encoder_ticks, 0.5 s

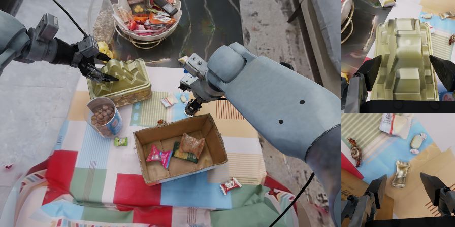R joints 67 80 -129 75 111 -36 -37, 595 -110 64, 12 17 -98, 81 -58 0, 56. L joints 132 50 -90 -59 -71 21 61, 673 160 155, 24 -62 -74, -93 -36 0, 75. Camera 289 -48 706, 40 2 -92, 6 -100 0
2812,2963,585,2902,3306,1634,1626,56,3550,2614,1020,1382,1245,2289,2740,75

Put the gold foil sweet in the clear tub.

2813,2967,582,2912,3309,1627,1634,55,3550,2615,1021,1382,1244,2289,2740,34
